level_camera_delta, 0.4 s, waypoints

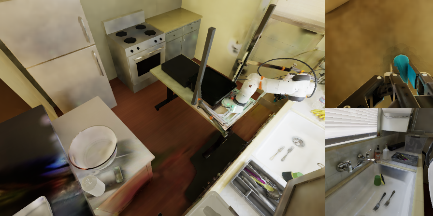R 1307 1311 1166, 2 99 -13, -27 13 95, 21. Camera 1348, 0 78 62, 100 0 0

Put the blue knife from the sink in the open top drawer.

R501512498494500502479
